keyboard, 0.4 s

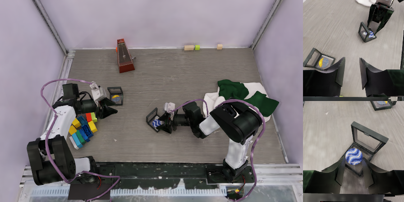R 9 923 408, -95 29 15, 17 2 99, 42. L -196 804 438, 89 32 33, 35 -1 -94, 35. Camera 951, -3 87 50, 100 3 0

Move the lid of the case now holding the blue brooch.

R> f1 x4
